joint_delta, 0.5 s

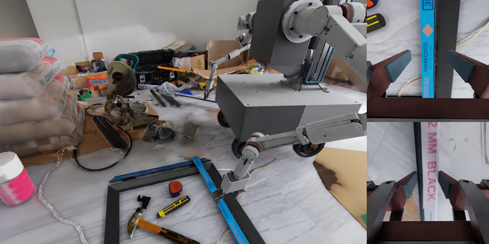R joints 78 -29 -105 -94 48 58 48, 229 -622 81, 18 -10 -98, -52 -85 0, 42. L joints -89 -24 145 -105 -52 40 38, 340 499 76, 7 -23 -97, -97 -24 -1, 70. Camera 551 992 733, -6 -87 -49, -100 6 0

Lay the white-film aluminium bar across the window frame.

R482534524456517521522458 L500500500500500500500499
